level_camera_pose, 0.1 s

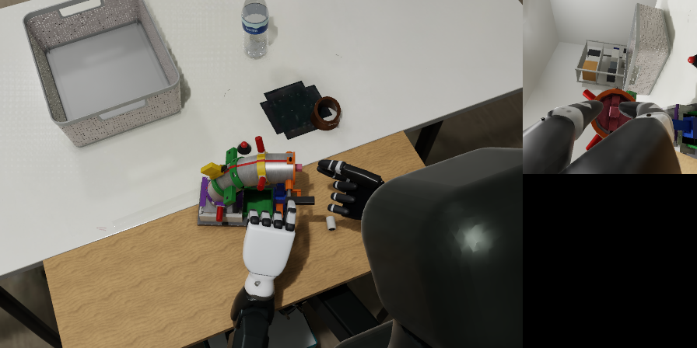R 111 927 524, -81 -7 59, 2 99 15, 15, tips -22 58 215, -15 90 209, -21 60 145, -42 70 137, -64 81 133. L 56 937 448, 49 1 87, -1 -100 2, 11, tips 25 102 182, 18 136 181, 26 99 132, 45 106 120, 66 117 112. Camera 1107, 0 88 48, 100 0 0
R528732381419493559502599515015t500500500i500500500m500500500r500500500l500500500 L514734362549501587499400502011t500500500i500500500m500500500r500500500l500500500

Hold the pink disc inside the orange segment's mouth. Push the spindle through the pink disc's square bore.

R528732381419493559502599515024 L514734362549502587500400502000
